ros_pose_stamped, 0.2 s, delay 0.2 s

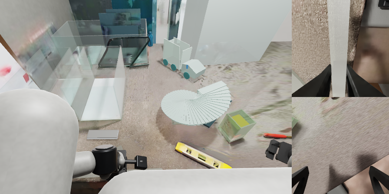R 270 -439 98, 35 -23 -91, -54 -84 0, 89. L 254 171 26, -1 0 -100, -100 -3 1, 22. Base. Camera 65 58 650, 70 1 -71, -1 -100 -2
right_pose: {position: {x: 0.2699, y: -0.4390, z: 0.0983}, orientation: {x: 0.937, y: -0.277, z: 0.204, w: 0.061}}
right_gripper: {position: 0.0891}
left_pose: {position: {x: 0.2541, y: 0.1714, z: 0.0255}, orientation: {x: 0.719, y: -0.695, z: -0.002, w: 0.005}}
left_gripper: {position: 0.0215}
base: {forward: 0.0000, left: 0.0000, turn_left: 0.000}

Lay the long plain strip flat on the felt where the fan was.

right_pose: {position: {x: 0.2697, y: -0.4390, z: 0.0981}, orientation: {x: 0.937, y: -0.277, z: 0.204, w: 0.061}}
left_pose: {position: {x: 0.2499, y: 0.1650, z: 0.0191}, orientation: {x: 0.709, y: -0.706, z: 0.000, w: 0.002}}
left_gripper: {position: 0.0062}
base: {forward: -0.0002, left: 0.0002, turn_left: 0.000}
